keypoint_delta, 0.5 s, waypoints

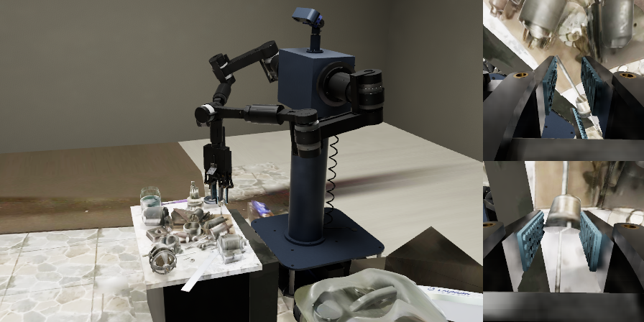R -82 840 1822, 4 89 -46, -100 0 -8, 33. L -96 777 1724, -1 100 0, -89 0 46, 24. Camera 894, 0 34 94, 100 0 0

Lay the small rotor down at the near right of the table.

R491523505497496498524496493 L493496470501501511499501491
